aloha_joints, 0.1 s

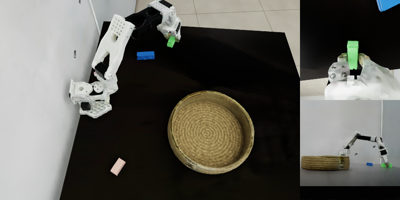R joints -45 44 -33 61 -69, -214 229 13, -22 22 -95, -47 -88 -9, 18. Camera 284 125 540, -46 2 -89, 5 100 -1
[-0.781, 0.771, -0.579, 1.064, -1.204, 0.16]

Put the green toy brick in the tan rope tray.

[-0.763, 0.773, -0.579, 1.068, -1.194, 0.07]
